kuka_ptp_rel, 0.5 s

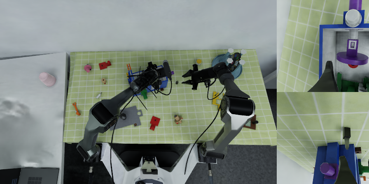R joints -8 113 -71 48 60 57, 387 -214 82, 14 63 -76, -99 10 -9, 31. L joints -45 120 -104 14 52 23, 398 -47 128, 42 -16 -89, -89 -27 -36, 61. Camera -4 -1 999, 33 5 -94, 0 -100 -6

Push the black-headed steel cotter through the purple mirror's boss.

R: PTP_REL {A1 -0.07, A2 0.39, A3 -0.34, A4 -2.83, A5 0.01, A6 5.56}
R: GRIP(31.5)
L: GRIP(60.3)
